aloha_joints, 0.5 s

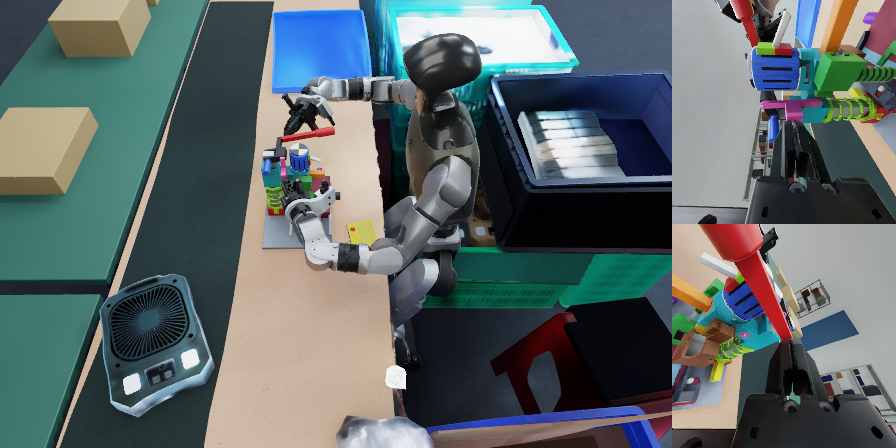R joints -34 -57 13 12 15 -38 42, 336 -110 225, 50 86 -11, 48 -17 86, 0. L joints -49 37 -13 30 38 -65 -19, 337 15 188, 32 -94 -8, -4 7 -100, 0. Camera 260 737 948, -3 -61 -79, -100 5 0
[-0.859, 0.640, -0.234, 0.516, 0.657, -1.130, -0.329, 0.00, -0.590, -0.994, 0.234, 0.206, 0.255, -0.665, 0.727, 0.00]

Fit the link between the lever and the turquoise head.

[-0.848, 0.672, -0.221, 0.521, 0.650, -1.150, -0.324, 0.00, -0.574, -1.009, 0.218, 0.229, 0.278, -0.699, 0.747, 0.00]
